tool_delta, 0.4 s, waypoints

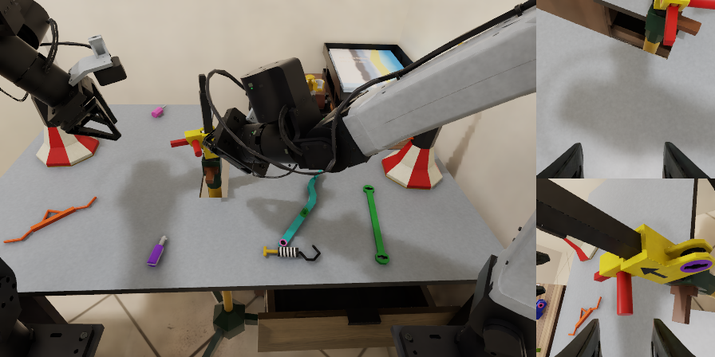R -79 320 447, -67 46 58, 66 72 19, 32. L -268 309 485, 50 82 26, 45 1 -89, 49. Camera 465, 2 66 75, 100 -3 0

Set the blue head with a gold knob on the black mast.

R500500500500500500501 L448480475508489491501
